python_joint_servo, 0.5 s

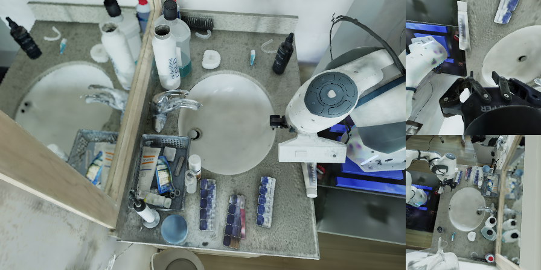R joints 12 -23 14 -151 -14 110 115, 310 73 159, -14 -38 -91, 99 4 -16, 58. Camera 518 457 788, 5 -46 -89, -99 -12 0
arm.servo_j([0.205, -0.397, 0.241, -2.638, -0.242, 1.926, 2.015])
arm.gripper.move(0.058)

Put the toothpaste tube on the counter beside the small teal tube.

arm.servo_j([0.345, -0.294, 0.482, -2.643, -0.098, 1.954, 2.338])
arm.gripper.move(0.057)
